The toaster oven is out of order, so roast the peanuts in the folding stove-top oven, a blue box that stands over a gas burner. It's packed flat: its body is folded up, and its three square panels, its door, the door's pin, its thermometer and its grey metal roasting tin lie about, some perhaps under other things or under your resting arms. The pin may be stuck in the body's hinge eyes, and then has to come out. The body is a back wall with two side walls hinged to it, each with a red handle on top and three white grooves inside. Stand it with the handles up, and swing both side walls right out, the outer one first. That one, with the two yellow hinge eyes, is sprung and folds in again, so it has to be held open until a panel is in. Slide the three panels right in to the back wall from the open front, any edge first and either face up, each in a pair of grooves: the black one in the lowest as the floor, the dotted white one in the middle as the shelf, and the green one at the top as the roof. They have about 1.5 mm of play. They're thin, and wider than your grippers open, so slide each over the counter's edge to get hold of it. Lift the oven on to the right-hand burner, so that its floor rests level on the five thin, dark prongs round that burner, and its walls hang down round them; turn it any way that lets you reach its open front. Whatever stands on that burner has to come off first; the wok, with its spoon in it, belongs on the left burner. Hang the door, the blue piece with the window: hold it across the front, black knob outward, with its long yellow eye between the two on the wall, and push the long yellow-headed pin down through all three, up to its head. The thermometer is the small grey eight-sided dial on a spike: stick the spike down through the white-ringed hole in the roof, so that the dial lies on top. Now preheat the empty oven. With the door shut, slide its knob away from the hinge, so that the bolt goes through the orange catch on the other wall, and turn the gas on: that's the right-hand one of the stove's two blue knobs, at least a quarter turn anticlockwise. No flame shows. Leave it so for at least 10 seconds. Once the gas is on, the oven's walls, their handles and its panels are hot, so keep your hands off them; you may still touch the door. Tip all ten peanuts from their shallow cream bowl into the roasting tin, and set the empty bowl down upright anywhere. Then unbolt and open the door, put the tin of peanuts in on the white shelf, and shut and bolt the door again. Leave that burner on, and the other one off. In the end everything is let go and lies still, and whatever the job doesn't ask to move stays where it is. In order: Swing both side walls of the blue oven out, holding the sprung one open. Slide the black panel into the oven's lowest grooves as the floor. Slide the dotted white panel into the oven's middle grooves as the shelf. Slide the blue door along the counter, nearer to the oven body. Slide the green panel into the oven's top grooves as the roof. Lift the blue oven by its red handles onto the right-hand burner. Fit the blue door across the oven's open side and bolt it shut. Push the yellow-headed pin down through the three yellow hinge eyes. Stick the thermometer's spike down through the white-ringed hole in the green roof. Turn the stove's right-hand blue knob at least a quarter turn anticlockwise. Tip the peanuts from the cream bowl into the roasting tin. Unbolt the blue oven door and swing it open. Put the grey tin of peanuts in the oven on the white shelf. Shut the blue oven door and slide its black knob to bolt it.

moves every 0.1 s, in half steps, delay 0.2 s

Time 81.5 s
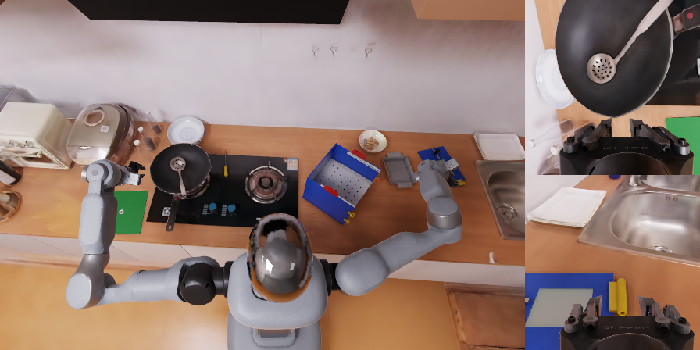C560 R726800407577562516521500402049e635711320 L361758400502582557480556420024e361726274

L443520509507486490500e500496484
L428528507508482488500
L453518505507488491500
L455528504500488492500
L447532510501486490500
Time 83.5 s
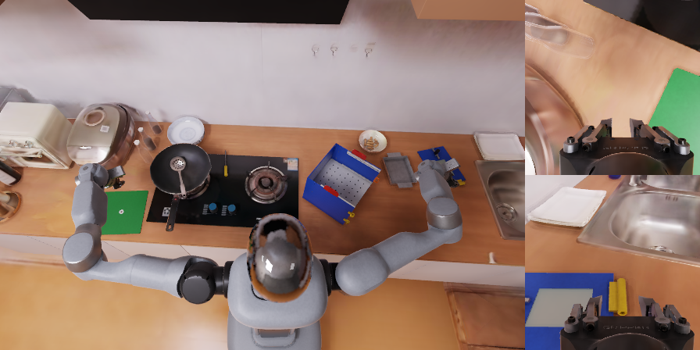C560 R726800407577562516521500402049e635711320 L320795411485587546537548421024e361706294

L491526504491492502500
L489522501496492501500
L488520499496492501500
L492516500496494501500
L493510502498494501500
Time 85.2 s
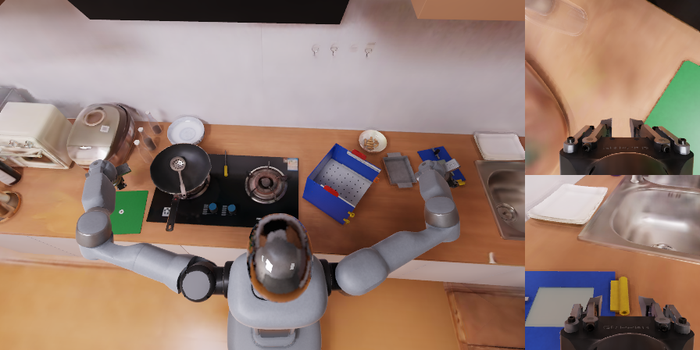C560 R729805408576563517522500402049e633715323 L316810412479591535547541422024e364704309

R524522505e486554515 L499516504
R509524498 L501516502
R502522501 L502510494
R499522502 L501510482
R501512502 L501510465
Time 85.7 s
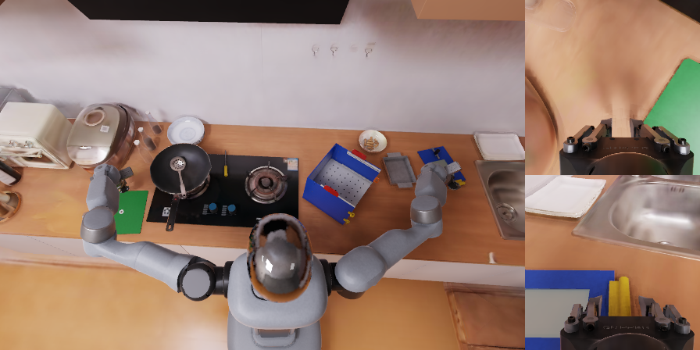C560 R734812409577562516521500402049e629725329 L316814412478591536546542422024e365705310

L500510454
R500502500500500500460e502512494 L499510450
R498502501500500500460e502512492 L501510451
R498504499501502502463 L501510451
R498502499499500502471 L503510453
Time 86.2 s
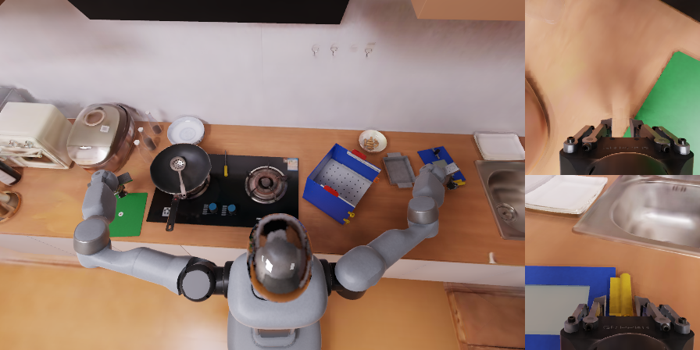C560 R735813409577562516521500402030e629728329 L315814404478591536546542422023e362707301

R498502499499500502471 L503510453
R498502499500500500471 L503510453
R495502474 L501510451
R491502450 L501510451
R491502435 L503510468
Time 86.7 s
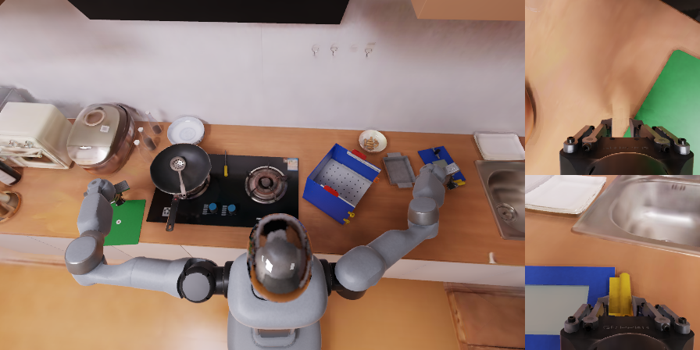C560 R734813408577562516521500402030e631727326 L314814394478591536546542422023e360710290

R486502440 L504510485
R484502454e528488435 L504480493
R488502461e519496445 L505450497
R489504466 L500426515
R494502476 L503444519
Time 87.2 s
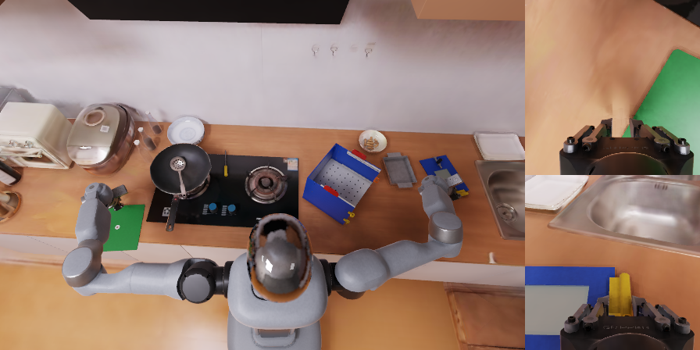C560 R732813393577562516521499402030e639721310 L314811388479592533547539421023e359714284

R493502465 L501476513
R489500449 L499494504
R489500435 L497494503
R489500437 L497494503
R491502466501500502521 L498494506
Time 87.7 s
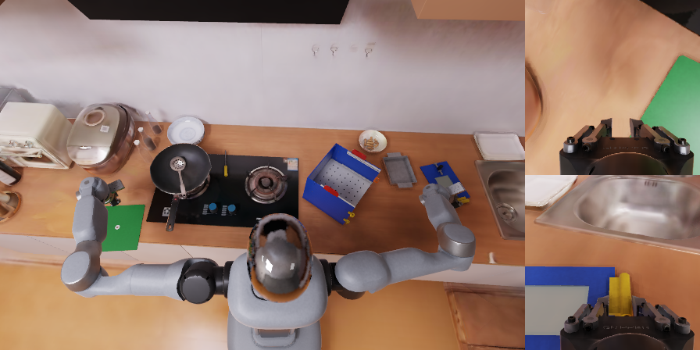C560 R731813381577562516521499402030e642719300 L315805390479592534547540421024e359715282

R496502493501500502521 L498494506
R496500505500500500518 L498494506
R497500503500500500506 L498494506
R496500505 L498494506
R499500504 L498496506
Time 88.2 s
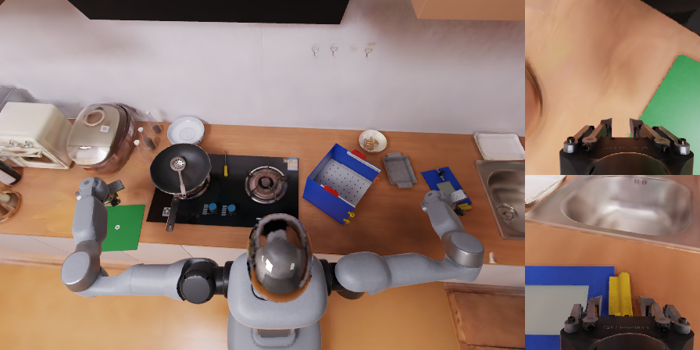C560 R730813377577562515520499402050e643717293 L315805390479591535547540421024e359715282

R499500504 L499498504
hold
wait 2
R487480501
R480464497
R480460498
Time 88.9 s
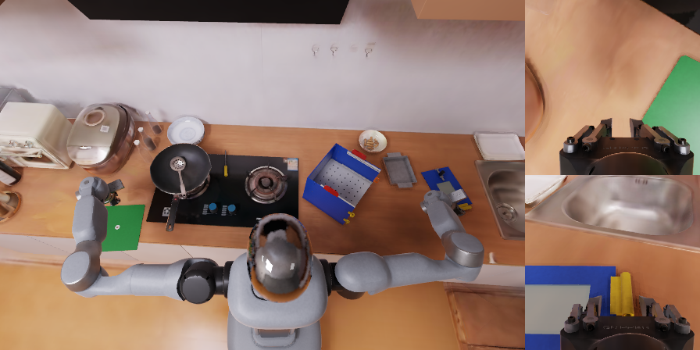C560 R729812377577562515520499402050e643717292 L315804391479591535546541421024e359715282

R487478501
R489482501
R488480497
R490480499
R492484500
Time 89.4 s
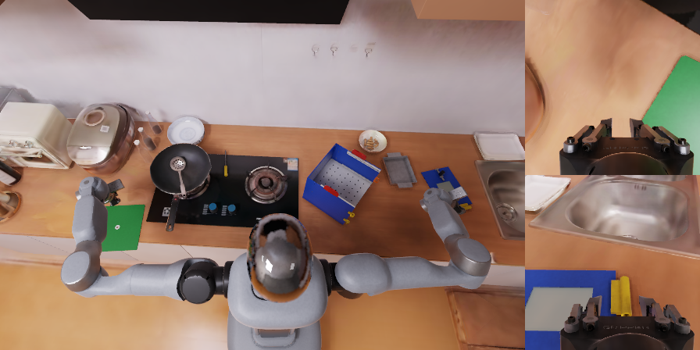C560 R726805376577562515520499402050e644715288 L315804391479591535546541422024e359715282

R494486498
R494486498
R494488498
R494488500
R494488498
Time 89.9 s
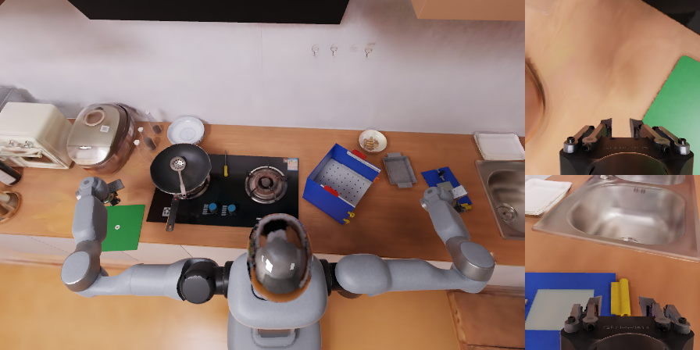C560 R724802376577562516520500402050e644715285 L315804391479591535546541422024e359715282

R496492499
hold
hold
hold
hold
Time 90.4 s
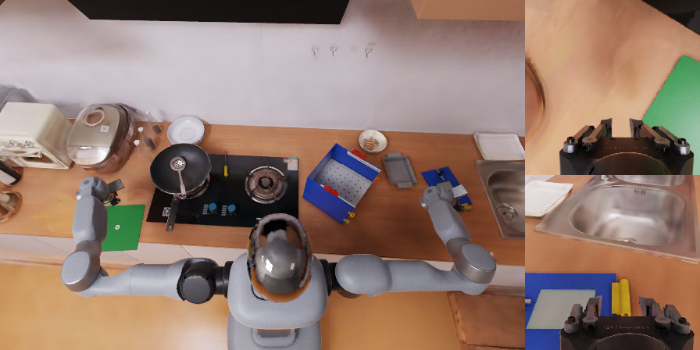C560 R723801376576562516520500402050e644714283 L315804391479591535546541422024e360716280

hold
R485486487496492491474 L511500474510498507500
R468474472495482482474 L525500447521498514500
R462482471496482484482 L541506449520500510500
R459486468494484486495 L547490465522502510500
R455478469493482481500 L541488457525500515500
R461484470494484484500 L539502451518500511500
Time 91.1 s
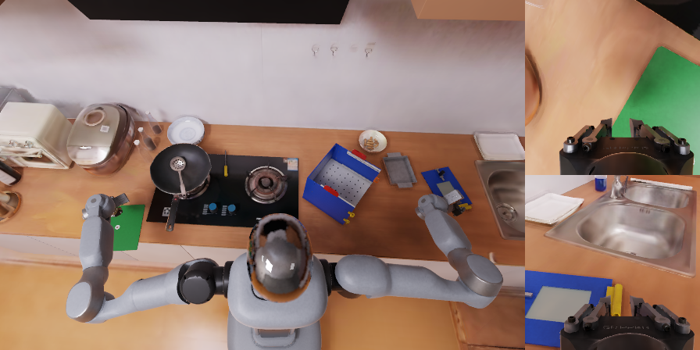C560 R717794371582552523532493405025e643712273 L318804381468582547543557430024e365731259

R459486470494484486500 L542496456520502512500
R457478467493480481500 L534490451522498517500
R463484469494484484500 L535502448518498511500
R462486466494484486500 L540496455520502512500
R457478469493480481500 L536498446521500514500
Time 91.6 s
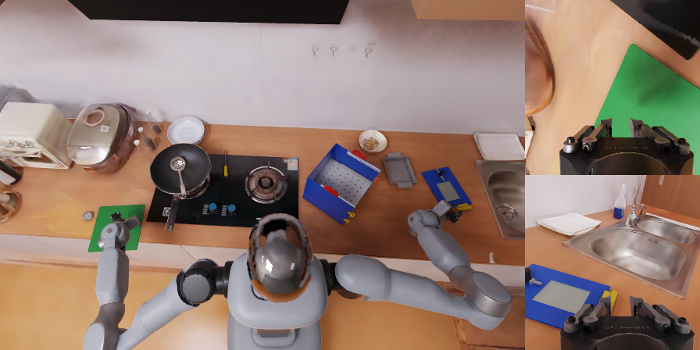C560 R709787364586540534543483411024e641709261 L324804367458570559538572442024e378742236

R462486466494484486500e489466472 L537506448518498511500
R461486468494486486500e489464478 L538500453518498511500
R456476471493482479500 L538498446521500514500
R462484471492484483500 L535504450518500511500
R461488468492484485500 L533504449518498511500
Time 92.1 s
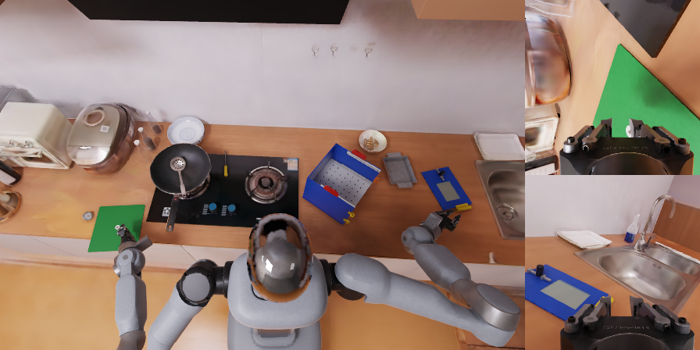C560 R698779357585525547553469421024e638702252 L332803352448549570527587459024e400747216

R457478467493482481500 L534500445521498514500
R464488467494486486500 L532510447516498511500
R461488468494486486500 L527510447518498511500
R455478469491482481500 L525510441523498515500e555482474
R463486469492486485500e487462494 L518522443516496511500e526474480
